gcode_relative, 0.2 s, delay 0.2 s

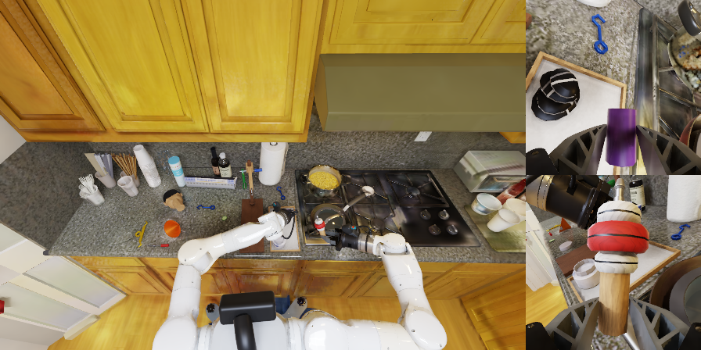R 411 -345 127, 47 79 -39, 77 -58 -26, 23. L 550 -199 100, 61 -39 -68, 2 -86 51, 25. Camera -87 -37 1111, 67 -4 -74, -6 -100 -1

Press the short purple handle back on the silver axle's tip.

T1 G91 G1 X5.3 Y23.4 Z-3.0 A0.0 B0.0 C0.0 S0.0
T2 G91 G1 X-6.2 Y11.0 Z31.1 A-4.6 B-11.1 C0.0 S0.0
